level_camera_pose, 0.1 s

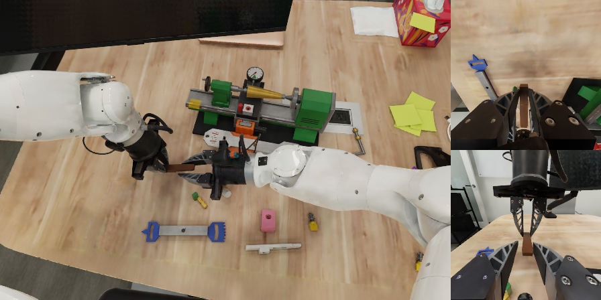R -94 697 315, -95 28 13, 13 -1 99, 27. L -146 696 325, 30 95 -4, 15 0 99, 15. Camera 802, 0 88 47, 100 0 0
R477674329405528513513499599027 L463674331530595496515500599015

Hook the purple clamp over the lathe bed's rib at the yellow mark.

R480673329405529513513499599027 L464674331530595496515500599008
